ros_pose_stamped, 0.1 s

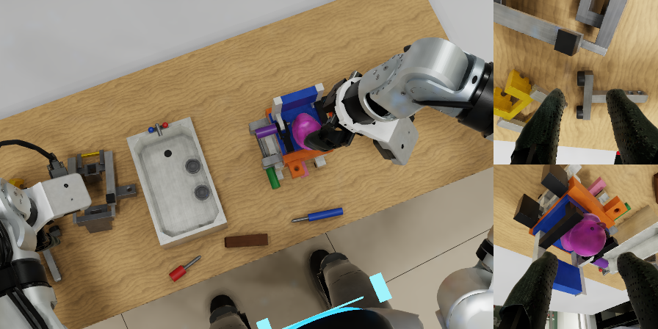R 285 -109 201, 22 29 -93, -65 76 9, 50. L 324 290 81, 3 0 -100, -100 -5 -3, 33. Camera 85 78 951, 24 -10 -97, -38 -92 0
right_pose: {position: {x: 0.2846, y: -0.1090, z: 0.2013}, orientation: {x: -0.333, y: 0.924, z: 0.103, w: 0.154}}
right_gripper: {position: 0.0495}
left_pose: {position: {x: 0.3241, y: 0.2903, z: 0.0808}, orientation: {x: -0.724, y: 0.690, z: -0.010, w: 0.012}}
left_gripper: {position: 0.0333}

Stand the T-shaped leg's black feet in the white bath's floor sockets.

right_pose: {position: {x: 0.2847, y: -0.1089, z: 0.2016}, orientation: {x: -0.333, y: 0.924, z: 0.103, w: 0.154}}
right_gripper: {position: 0.0494}
left_pose: {position: {x: 0.3251, y: 0.2899, z: 0.0802}, orientation: {x: -0.726, y: 0.688, z: -0.008, w: 0.013}}
left_gripper: {position: 0.0343}
